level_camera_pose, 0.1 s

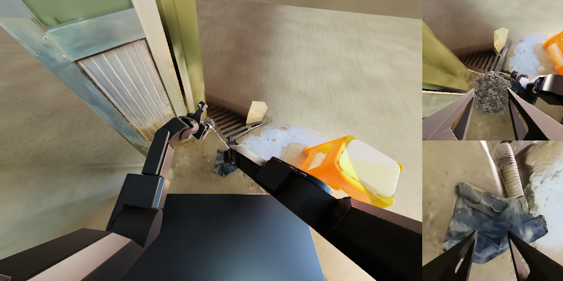R 114 752 303, -2 98 17, 99 -1 16, 56. L -27 519 378, 52 64 56, 73 0 -68, 57. Base. Camera 790, 0 87 49, 100 0 0
R528688326498598517599499516056 L493630344552564556573500432057 B500500500

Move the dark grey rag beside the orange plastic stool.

R528689326498598517599499516058 L493630344552564556573501432050
